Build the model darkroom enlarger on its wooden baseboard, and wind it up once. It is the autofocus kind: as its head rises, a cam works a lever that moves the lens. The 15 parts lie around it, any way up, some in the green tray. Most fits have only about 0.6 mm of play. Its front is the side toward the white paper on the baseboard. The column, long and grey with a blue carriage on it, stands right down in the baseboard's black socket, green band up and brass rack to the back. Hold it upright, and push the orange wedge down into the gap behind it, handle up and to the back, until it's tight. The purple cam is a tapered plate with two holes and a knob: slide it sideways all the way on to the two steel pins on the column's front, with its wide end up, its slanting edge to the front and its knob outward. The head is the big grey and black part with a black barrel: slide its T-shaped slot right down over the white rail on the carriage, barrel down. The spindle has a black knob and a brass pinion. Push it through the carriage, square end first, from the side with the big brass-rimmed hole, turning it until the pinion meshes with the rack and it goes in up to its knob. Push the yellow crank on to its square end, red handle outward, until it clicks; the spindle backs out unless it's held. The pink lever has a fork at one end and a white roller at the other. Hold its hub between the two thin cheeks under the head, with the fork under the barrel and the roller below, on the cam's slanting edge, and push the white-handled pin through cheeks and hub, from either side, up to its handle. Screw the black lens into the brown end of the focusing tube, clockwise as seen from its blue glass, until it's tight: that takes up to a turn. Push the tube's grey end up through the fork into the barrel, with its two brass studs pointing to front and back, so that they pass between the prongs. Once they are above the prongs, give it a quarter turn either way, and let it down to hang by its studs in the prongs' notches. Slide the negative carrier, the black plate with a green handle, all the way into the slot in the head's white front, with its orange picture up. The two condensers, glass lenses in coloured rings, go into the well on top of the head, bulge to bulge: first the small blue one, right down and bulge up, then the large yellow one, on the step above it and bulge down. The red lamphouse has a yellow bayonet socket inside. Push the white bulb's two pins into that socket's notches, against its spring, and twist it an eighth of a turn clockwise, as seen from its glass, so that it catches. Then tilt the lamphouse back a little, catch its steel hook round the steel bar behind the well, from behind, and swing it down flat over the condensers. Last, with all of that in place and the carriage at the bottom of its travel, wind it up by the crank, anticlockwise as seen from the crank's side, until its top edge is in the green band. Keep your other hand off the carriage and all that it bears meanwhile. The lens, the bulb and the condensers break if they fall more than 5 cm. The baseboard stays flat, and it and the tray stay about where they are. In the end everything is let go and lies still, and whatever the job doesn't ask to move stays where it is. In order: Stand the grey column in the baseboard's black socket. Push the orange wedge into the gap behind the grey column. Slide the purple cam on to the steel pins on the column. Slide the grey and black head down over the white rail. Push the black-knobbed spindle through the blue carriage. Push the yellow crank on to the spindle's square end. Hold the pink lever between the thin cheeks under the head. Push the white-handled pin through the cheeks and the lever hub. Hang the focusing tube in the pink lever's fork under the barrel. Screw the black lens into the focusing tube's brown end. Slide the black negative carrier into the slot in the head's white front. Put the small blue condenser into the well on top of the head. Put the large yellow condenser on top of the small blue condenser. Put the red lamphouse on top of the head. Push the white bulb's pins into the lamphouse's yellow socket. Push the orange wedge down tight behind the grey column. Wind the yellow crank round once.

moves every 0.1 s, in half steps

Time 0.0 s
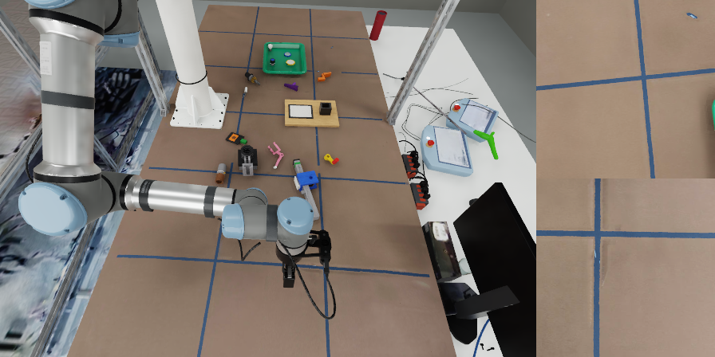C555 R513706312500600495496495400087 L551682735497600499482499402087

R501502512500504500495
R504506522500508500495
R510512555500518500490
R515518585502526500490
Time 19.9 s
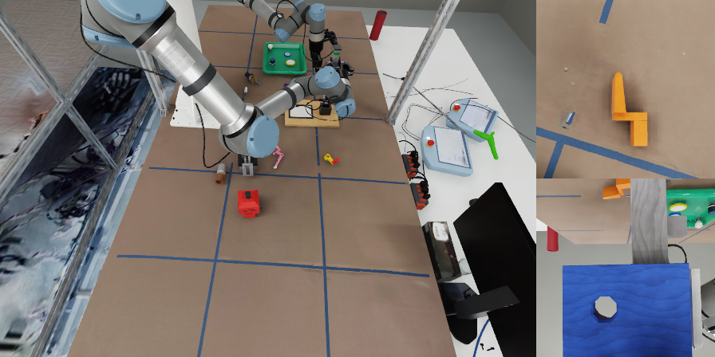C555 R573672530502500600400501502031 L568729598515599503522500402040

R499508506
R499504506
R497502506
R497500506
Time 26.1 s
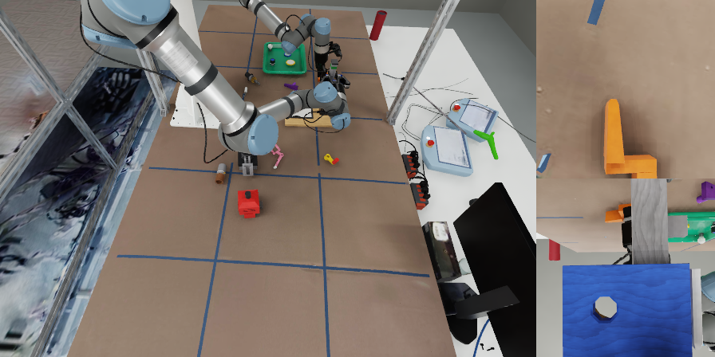C555 R573689531503500600400501503031 L577747600515599503522500402040

L500518498
L500510498
L500506498
L500504498
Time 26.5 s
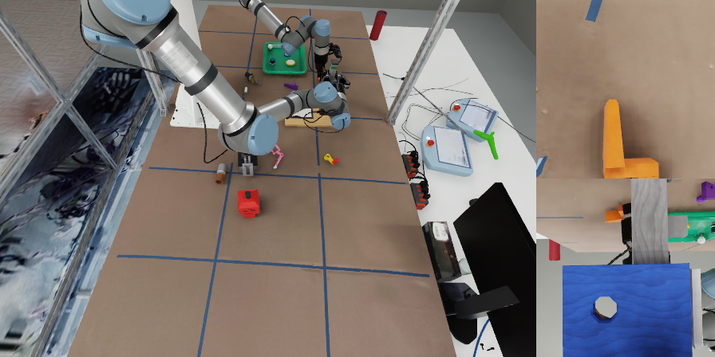C555 R573689531503500600400501503031 L578748600515599503522500402040

hold
hold
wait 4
L500498500
L500498500500500500460
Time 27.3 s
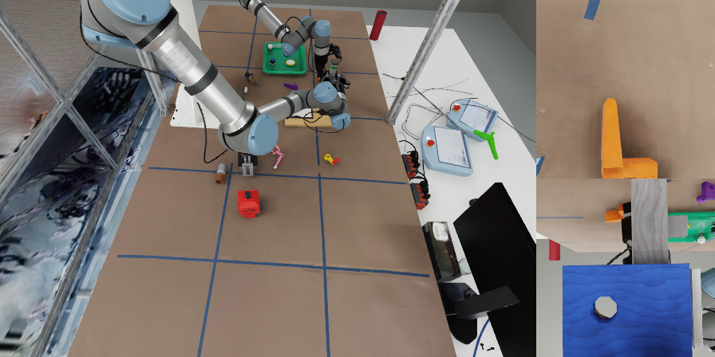C555 R573689531503500600400501503031 L578749599515599503522500402040

L500498500500500500460
L500498500500500500460
hold
L500498500500500500476
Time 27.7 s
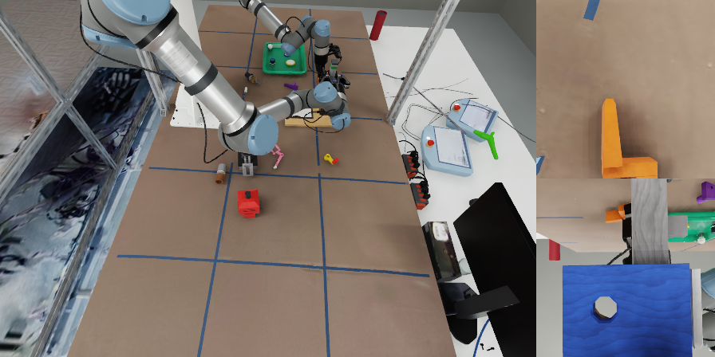C555 R573689531503500600400501503031 L577748599515599503522500402020

L500500502500500500480
L500500502500500500480
L500500502500500500480
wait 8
L500492500
L500484500
L500466500
L500450500
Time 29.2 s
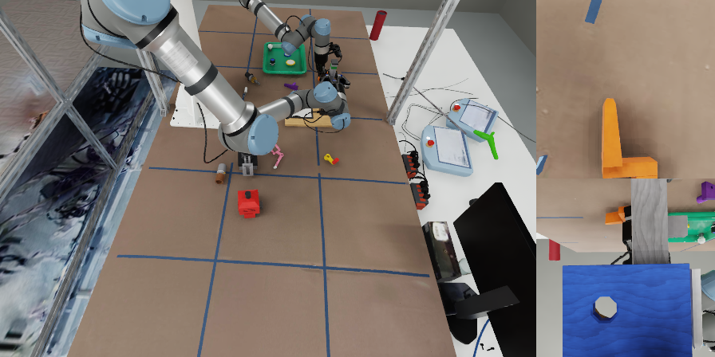C555 R573689531503500600400501503031 L578746599515599503521500402019

L500448500
L498450500
L498466500
L498478502
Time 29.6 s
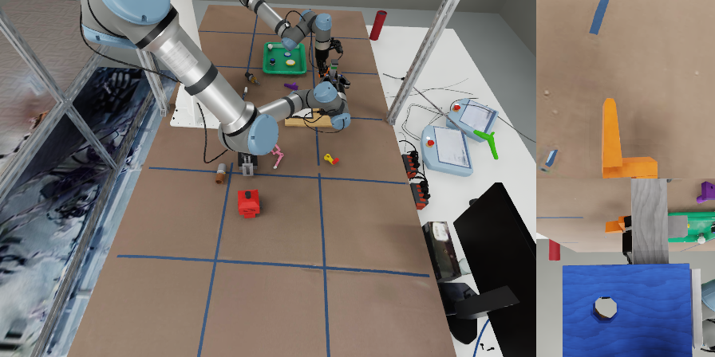C555 R573689531503500600400501503031 L578741599515599503521500402019

L498488502
L500494502
hold
hold
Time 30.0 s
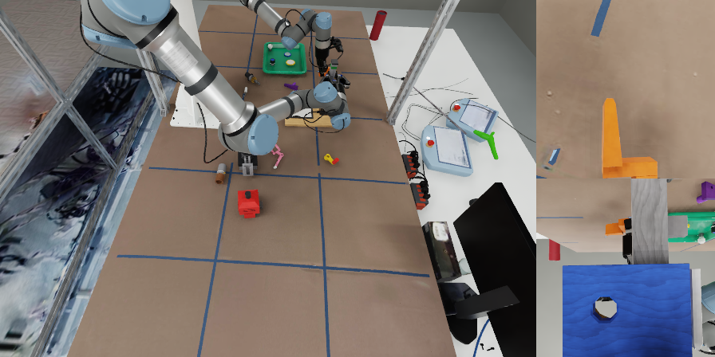C555 R573689531503500600400501503031 L577740600515599503522500402019

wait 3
L496504502503500508490
L493506507505498513490
L478506498501502532490
L463506492499504546490
L448488465485510564490
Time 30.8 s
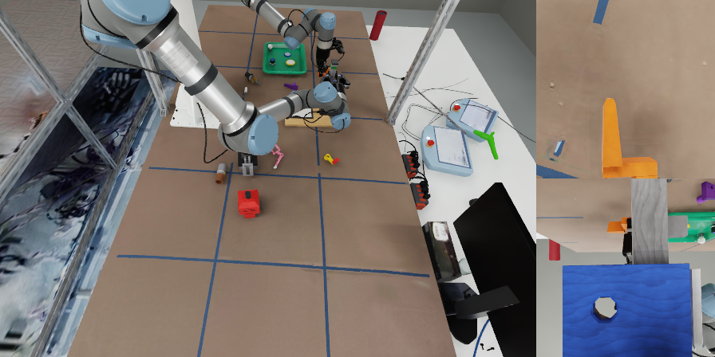C555 R573689531503500600400501503031 L575740600503600504521504402019

L435470441472514575490
L438434408452516582490
L443404381437514583490
L465368361422510577490
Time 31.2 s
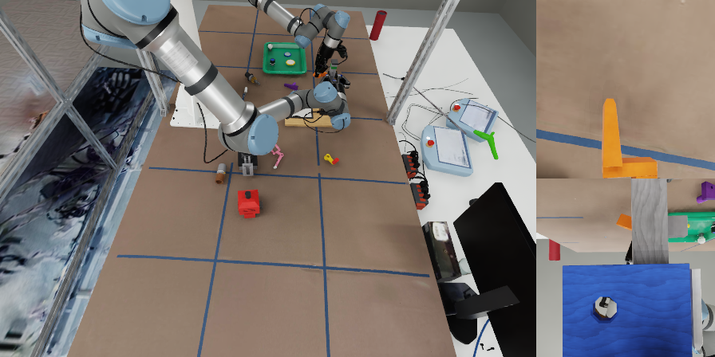C555 R573689531503500600400501503031 L567735591470595489515494401019

L487340346413504570490
L517318345410496558490
L544306346409490548490
L569300356409482536490
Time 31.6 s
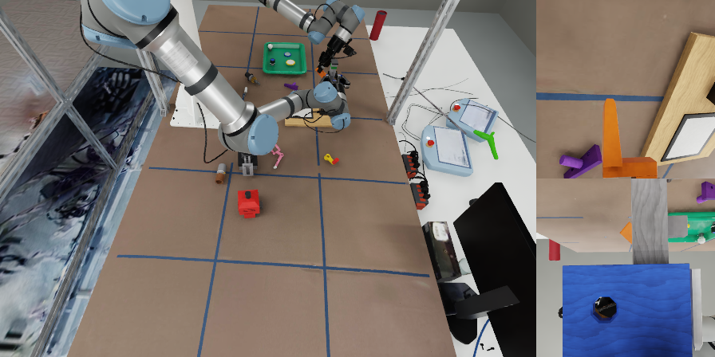C555 R573689531503500600400501503031 L567715573447574458520463409019

L588298366410478528490
L608298380413472517490
L621300390417468511490
L637304405423458510490
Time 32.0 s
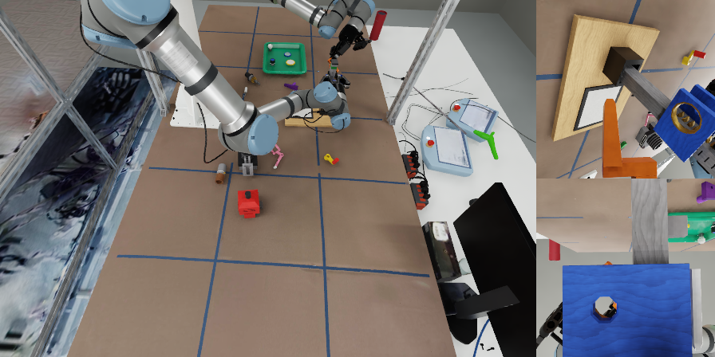C555 R573689531503500600400501503031 L578691558447548430534436431019

L648308416429450512490
L646354416443434532490
L639400413455422553490
L615482409472416573490
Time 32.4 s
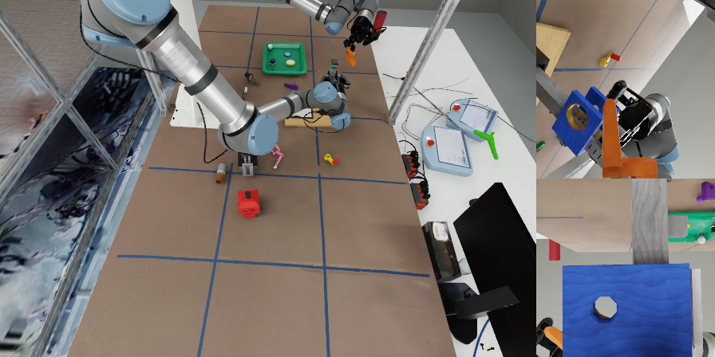C555 R573689531503500600400501503031 L595672547463522410556428460019

L590552406484414590490
L552626408494416597490
L525676415503420602490
L499706432508426596490
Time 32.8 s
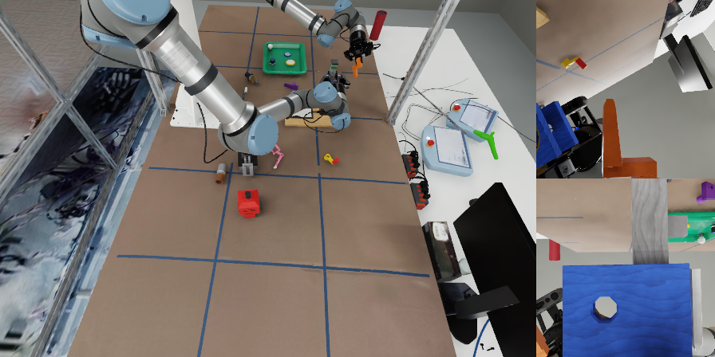C555 R573689531503500600400501503031 L603682536492509401589456488019

L480720446512432589490
L465700459514446575490
L456676469513458561490
L455632471509472545490
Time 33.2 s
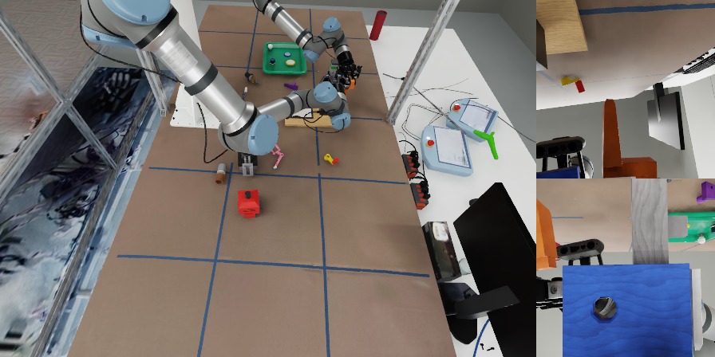C555 R573689531503500600400501503031 L601704531511514402598484509019

L455596471505482532490
L463560472502490520490
L471536475502494514490
L480522482501498508490
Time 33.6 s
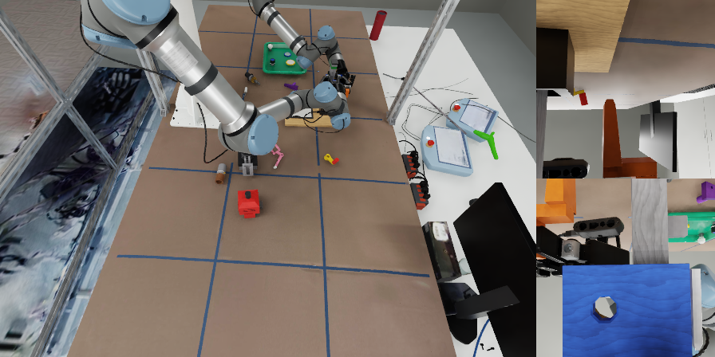C555 R573689531503500600400501503031 L597714527516518403599497516019

L487512487
L491508491
L493504493
L495502494
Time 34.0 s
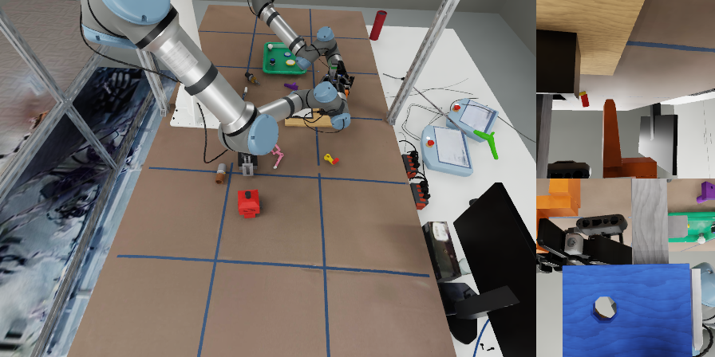C555 R573689531503500600400501503031 L596715526516518403599498516019

L495502494
L496502496
L498502496
hold
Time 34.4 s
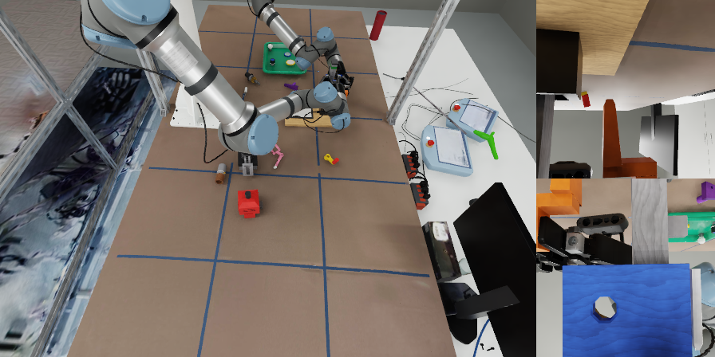C555 R573689531503500600400501503031 L595716526516518403599498516019

hold
hold
L500500502500500500483
L500498502498500500483
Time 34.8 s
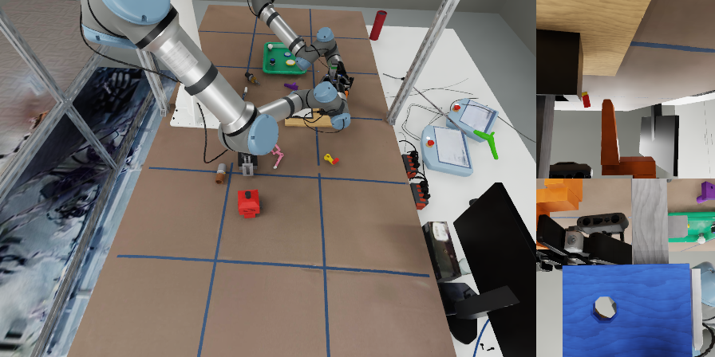C555 R573689531503500600400501503031 L595716526516518403599499516017

L496498502498504500483
L494496503498508500490
L484496504498518498490
L479492506500528498490
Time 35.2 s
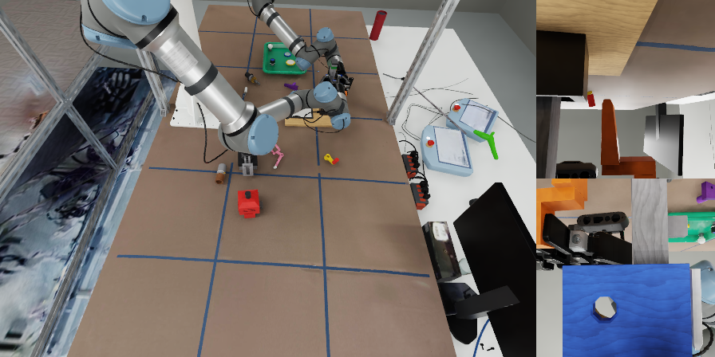C555 R573689531503500600400501503031 L594716526512517402599499512017

L472488505500528498490
L464490506500526498490
L460492506500518498490
L458494507500510500490
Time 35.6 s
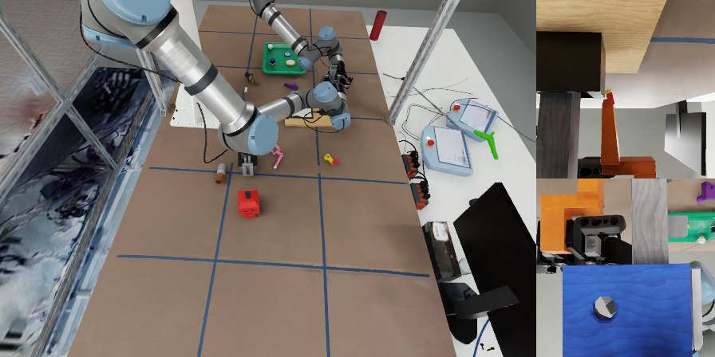C555 R573689531503500600400501503031 L589715526502517401600498502017

L465496508
L470500505
L478502504
L486502503
